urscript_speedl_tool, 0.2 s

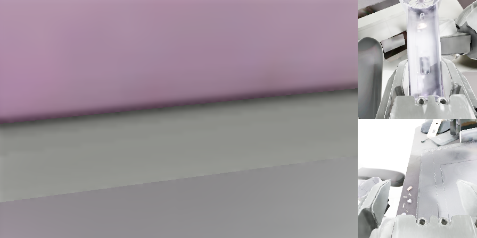R 27 296 465, 95 15 29, 25 23 -94, 82. L 75 362 706, -13 64 -76, -99 0 17, 38. Camera 394, 0 54 84, 100 0 0

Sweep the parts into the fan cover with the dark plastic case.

speedl(in_tool([-0.129, 0.067, -0.121, -0.21, -1.17, -0.33]), a=5) # right
rq_move(0) # right
speedl(in_tool([0.000, 0.000, 0.000, 0.00, 0.00, 0.00]), a=5) # left
rq_move(255) # left
